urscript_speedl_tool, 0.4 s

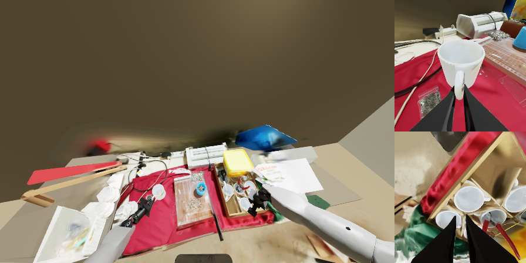R 369 864 250, -1 100 2, -75 -2 66, 17. L -323 954 295, 42 39 82, 90 -2 -44, 14. Base. Camera 1031, 0 67 74, 100 0 0

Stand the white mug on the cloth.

speedl(in_tool([0.002, -0.004, 0.043, 0.00, 0.01, 0.02]), a=5) # right
rq_move(205) # right
speedl(in_tool([-0.043, -0.006, 0.019, 0.01, 0.00, 0.00]), a=5) # left
rq_move(255) # left
set_base([0.000, 0.000, 0.000])
